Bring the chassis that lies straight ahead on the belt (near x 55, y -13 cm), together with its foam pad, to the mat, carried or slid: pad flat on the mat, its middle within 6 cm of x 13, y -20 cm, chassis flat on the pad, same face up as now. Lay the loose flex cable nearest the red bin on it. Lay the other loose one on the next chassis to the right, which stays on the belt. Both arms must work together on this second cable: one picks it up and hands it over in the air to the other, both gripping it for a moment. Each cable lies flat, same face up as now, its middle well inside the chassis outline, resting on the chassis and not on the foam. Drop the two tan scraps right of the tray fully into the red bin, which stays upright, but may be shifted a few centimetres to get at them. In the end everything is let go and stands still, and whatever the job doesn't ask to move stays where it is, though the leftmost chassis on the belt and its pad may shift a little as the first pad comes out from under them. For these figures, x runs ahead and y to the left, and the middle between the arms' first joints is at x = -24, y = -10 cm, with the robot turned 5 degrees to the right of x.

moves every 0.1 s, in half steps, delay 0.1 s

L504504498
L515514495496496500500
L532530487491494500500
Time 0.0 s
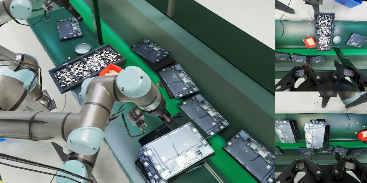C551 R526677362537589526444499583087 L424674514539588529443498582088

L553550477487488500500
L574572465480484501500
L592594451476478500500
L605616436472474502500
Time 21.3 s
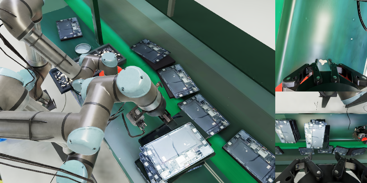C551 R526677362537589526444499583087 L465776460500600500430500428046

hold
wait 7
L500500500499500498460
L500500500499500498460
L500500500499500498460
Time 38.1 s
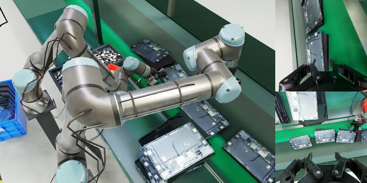C551 R596689414525595518456494590087 L544770487567571521432571479057

R576638694495508504500
R565672728495510503500
R549646690496508502500
R536676718496510502500
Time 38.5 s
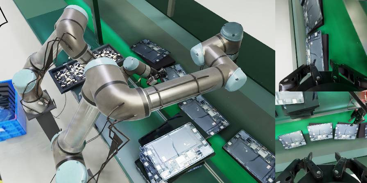C551 R604704434524596515459495591087 L544770487567571521432571479057

R521634659496506502500
R508664687496508500500
R492690706496508500500
R487658668497506499500
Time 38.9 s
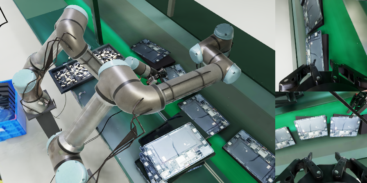C551 R607722457523596513462497593087 L544770487567571521432571479057

R472678682497508499500
R458688680496508497500
R464650642497506499500
R453658642496506497500
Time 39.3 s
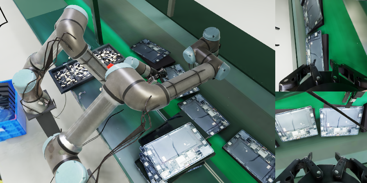C551 R605743479524596511465498594087 L544770487567571521432571479057

R446654632497506499500
R442650623497506499500
R443634607
R454604580
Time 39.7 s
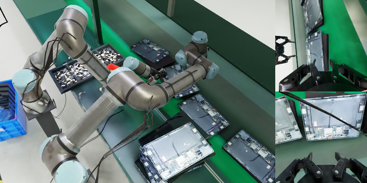C551 R599762495525596509468499595087 L544770487567571521432571479057

R468570553
R482542531
R490522516
R495512509
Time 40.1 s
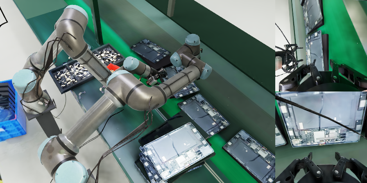C551 R594771503525596509469500595087 L544770487567571521432571479057

R497506504
R499504503
hold
hold
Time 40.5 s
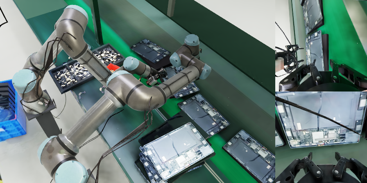C551 R594772504525596509469500595087 L544770487567571521432571479057

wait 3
R497510495
R494530487
R492540484
R495530485
R497518488
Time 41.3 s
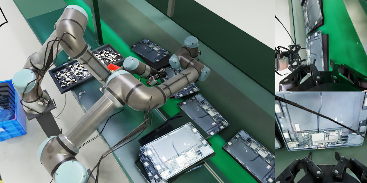C551 R593776503525596508469500595087 L544770487567571521432571479057

R498508492
R500500496
R501496497
R502496499
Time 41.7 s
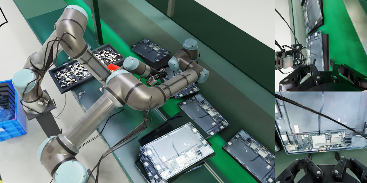C551 R593778502525596508469500595087 L544770487567571521432571479057

R502494499
R502496499
hold
hold
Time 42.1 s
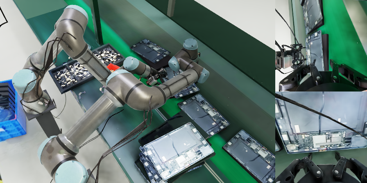C551 R593778502525596508469500595087 L544770487567571521432571479057

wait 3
R493502499 L504504503
R487502495 L508506503500498500500
R482500495 L511508504
R480500494 L513508505
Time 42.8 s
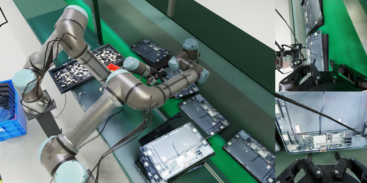C551 R593778501525596508469500595087 L544771487567571521432571479057

R478500495 L512506506
R478500495 L511504504
R480500496 L509504505
R480500496 L509502505
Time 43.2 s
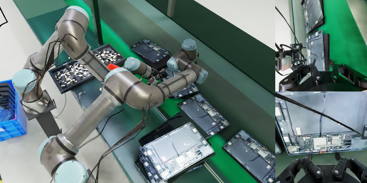C551 R590778500525596509469500595087 L546771488567571522433571479057

R483500497 L507502505
R483500497 L507502505
R485500496 L506502504
R486500498 L506502504
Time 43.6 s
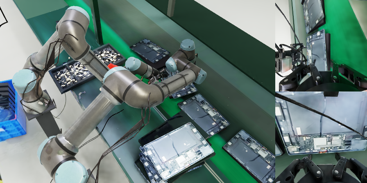C551 R588778500525596509469500595087 L547771488567571522433571479057

R486502498 L506502504
R488502499 L504502505
R488502499 L504502503
R488502499
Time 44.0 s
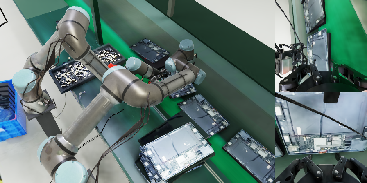C551 R587778499525596509469500595087 L547771488567571522433571479057

R490500498
R490500498
R490500498
R488500499
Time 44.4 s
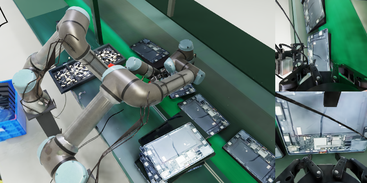C551 R586778499525596509469500595087 L548771488567571522433571479057

R488500499
R488500499
R488502499
R488504499
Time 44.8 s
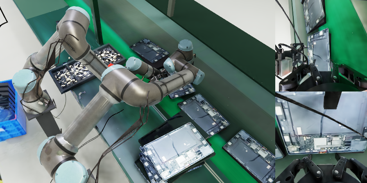C551 R586777499526596509469500595087 L548771488567571522433571479057

R488506499
R489506501
R489508501
R489508501
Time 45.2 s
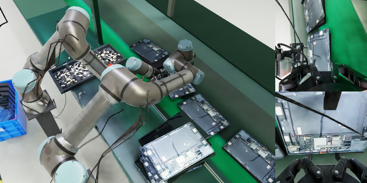C551 R586777499526596509469499595087 L548771488567571522433571479058

R489508501
R489508501
R489508501
R489508501
R487510502
R487510502
R487512500
R485514501
R483514502
R483514502
R483514502
R483514502
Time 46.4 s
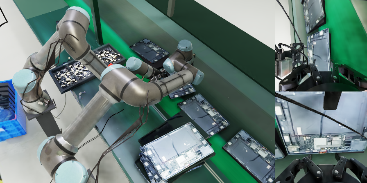C551 R586777499527596509469499595087 L548771488567571522433571479058

R483514502
R483514502
R483514502
R483514502
R483512502
R483512502
R486512502
R487512504
R488512503
R491514504
R494514505
R494514505
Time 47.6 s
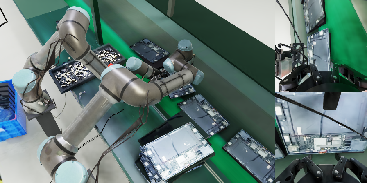C551 R586777499526596509469499595087 L548771488567571522433571479058

R494512505
R494510505
R494510505
R493510503
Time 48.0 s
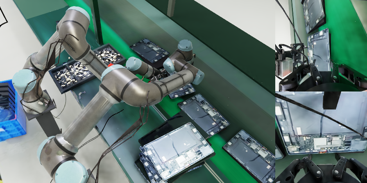C551 R586778499526596509469500595087 L548771488567571522433571479057

R495508503
R495508503
R495508503
R495508503
R494508501
R494506501
R493504499
R492504497
R492504497
R492504497
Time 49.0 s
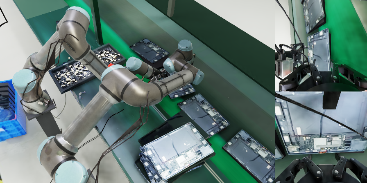C551 R585778499526596509469500595087 L548771488567571522433571479058

R493504499
R493506499
R493506499
R493506499
R493506499
R493506499
R493494499493500499500 L499488503493498499500
R495482498487502495500 L500476504488498497500
R496472495481502493500 L499466503481498493500
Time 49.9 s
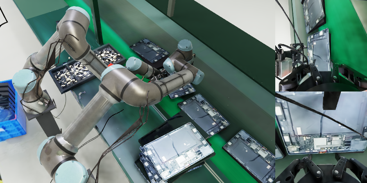C551 R585777499526596508469501595087 L547771488567571521432570478058

R496466495477502493500 L501456502479498492500
R501474484482502495500 L506460488483498493500
R503484474486500498500 L509468478487500495500
R507492463490500498500 L511478468492500497500
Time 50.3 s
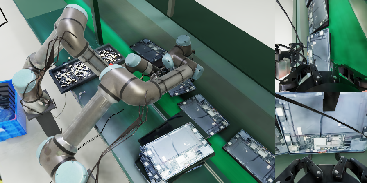C551 R586773498529596501470508595087 L548768488569571516434570472058

R507498468 L512484470
R509498463 L514486464
R510500460 L515488462
R511500457 L516488459
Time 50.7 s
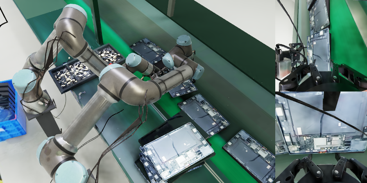C551 R587772494530595498470511595087 L549767484569571514434569471058

R511502457 L516490459
R499498461504500503500 L503488461504500498500
R485496465506500504500 L492486464506500499500
R474494468509500505500 L482482467509500500500
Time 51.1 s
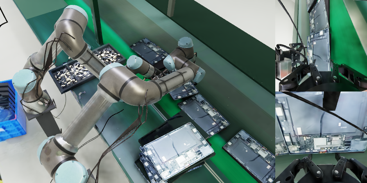C551 R588772489530595498470511595087 L550766479569571514434570471057

R466494470511500504500 L474480468510498502500
R463492469511500504500 L469480468512498501500
R461492470512500506500 L467480469512498503500
R459492471512500506500 L467480467512500503500
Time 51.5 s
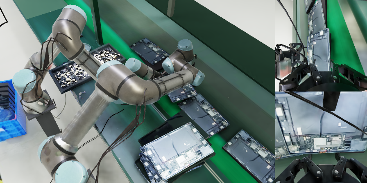C551 R585770485529596502470507595087 L547765475568571517434570474057

R464494475511500504500 L471482472510500502500
R464496475508498503500 L469484473507500501500
R461498474 L467486474
R460500473 L466488472
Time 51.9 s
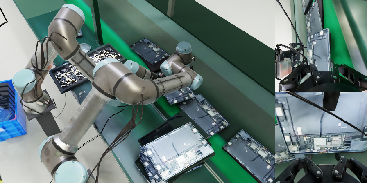C551 R581769482527596507470502595087 L543764472567571521433570477058

R458500472 L464490471
R458500472 L464490471502500499500
R457502470 L462490472
R457502470501500502500 L462490472
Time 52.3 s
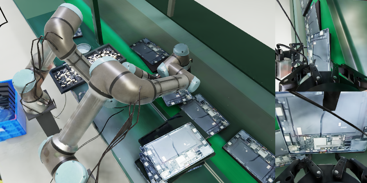C551 R576769478527596508470501595087 L538763468567571521432570478058

R458502472 L462490472
R456502472 L462490472
R458502472 L462492472
R457502470 L462492472
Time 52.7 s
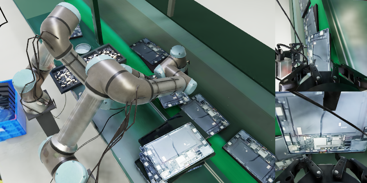C551 R572769475527596508470500595087 L534763464567571521432570478058

R455502471 L462492472
R455502471 L461492470
R455502471 L461492470
R455502471 L461494470
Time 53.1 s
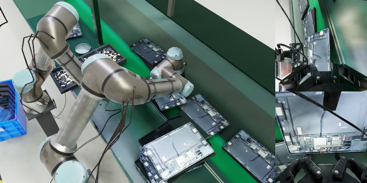C551 R567768471527596508470500595087 L529763460567571521432570478057

R457502470 L462494472
R465502479 L472494478
R465502479 L472494478
R465504477 L472494478
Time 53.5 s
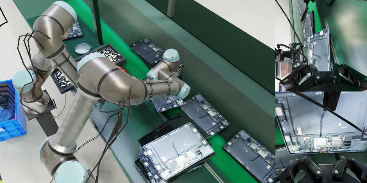C551 R563768468527596508470500595087 L525763457567571521432570478057

R461504474 L468494475
R460504473 L465492473
R458504472 L462492472
R457502470 L462492472
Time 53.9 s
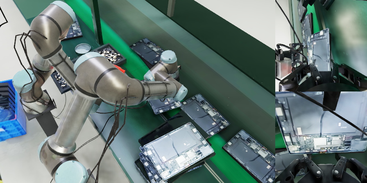C551 R559768465527596508470500595087 L521763454567571521432570478057

R457502470 L462494472
R457502470 L461494470
R465502477 L472494478
R465504477 L472494478
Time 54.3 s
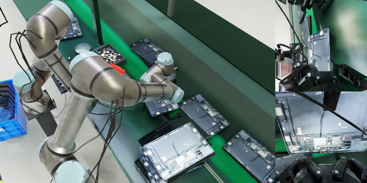C551 R554768461527596508470500595087 L516763451567571521432570478057

R465504477 L469494477
R461504474 L466494476
R458504473 L465494473
R458502472 L462494472
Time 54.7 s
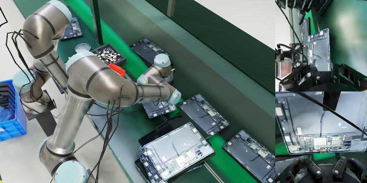C551 R550768458527596508470500595087 L512763448567571521432570478057

R457502470 L462494472
R457502470 L462494472
R457502470 L462494472
R466504476 L472494478
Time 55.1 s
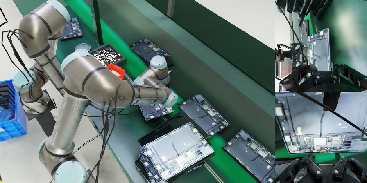C551 R545768454527596508470500595087 L507763444567571521432570478057

R465504477 L472494478
R465504477 L469496477
R461504474 L466496474
R458504472 L465496473
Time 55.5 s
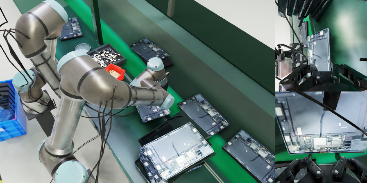C551 R542768452527596508470500595087 L504763441567571521432570478057

R457504470 L462496472
R457504470 L462496472
R457504470 L462496472
R457504470 L462496472
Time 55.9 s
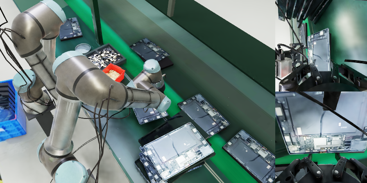C551 R537768448527596508470500595087 L500763438567571521432570478057

R457506470 L462498472
R457508470 L462500472
R455510471 L462502472
R455510471 L462504472
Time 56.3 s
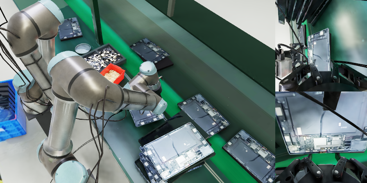C551 R533769445527596508470500595087 L495763434567571521432570478057

R455512471 L462504472
R455512471 L462504472
R457512470 L462504472
R457512470 L462504472
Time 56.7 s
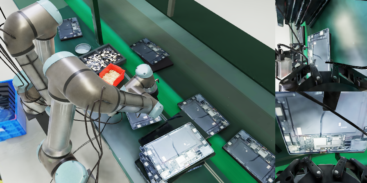C551 R527770441527596508470500595087 L490764430567571521432570478057

R457512470 L462504472
R458514472 L463506473
R460514473 L466506474
R464514475 L469506477
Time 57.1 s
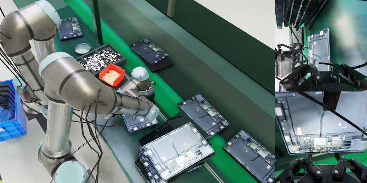C551 R523771438527596508470500595087 L485765427567571521432570478057

R467514478 L472506478
R468512480 L475506481
R471512481 L476506483
R474510483 L480504485
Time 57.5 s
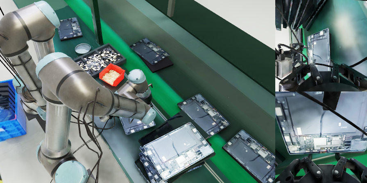C551 R519772435527596508470500595087 L482766424567571521432570478057

R475510485 L481504487
R478510486 L483502488
R479510488 L486502489
R481508489 L487502491
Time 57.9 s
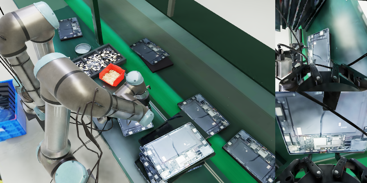C551 R517773433527596508470500595087 L479767423567571521432570478057

R481508489 L489500490
R484508490 L489500492
R485508492 L490500494
R488506493 L493500495
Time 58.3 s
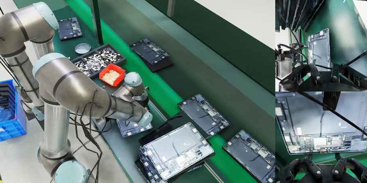C551 R516773432527596508470500595087 L478768421567571521432570478057

R488508494 L494500496
R491508495 L496502497
R491510495 L496502497
R492510497 L497504499
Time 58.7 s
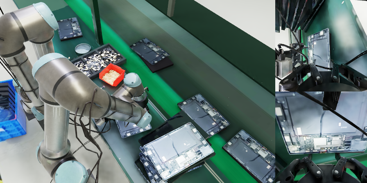C551 R515774431527596508470500595087 L477768421567571521432570478057

R492512497 L497506499
R492512497 L497506499
R492512497 L497506499
R492512497 L497506499
